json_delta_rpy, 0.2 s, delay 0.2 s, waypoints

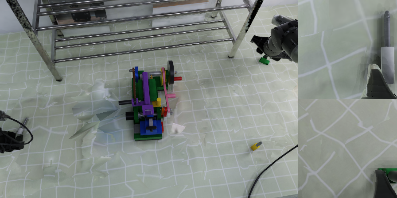R 552 -427 52, 36 -33 -87, -69 -73 -1, 27. L 375 428 23, 48 -14 -87, -31 -95 -2, 30. Camera 92 59 676, 47 -7 -88, -14 -99 0

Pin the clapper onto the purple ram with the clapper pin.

{"right": {"position": {"x": 2.2, "y": -2.8, "z": -8.2}, "rotation": {"roll": -0.4, "pitch": 0.0, "yaw": 0.5}, "grip": 0.26}, "left": {"position": {"x": 3.7, "y": -2.2, "z": -8.8}, "rotation": {"roll": -0.6, "pitch": -0.4, "yaw": -0.1}, "grip": 0.31}}
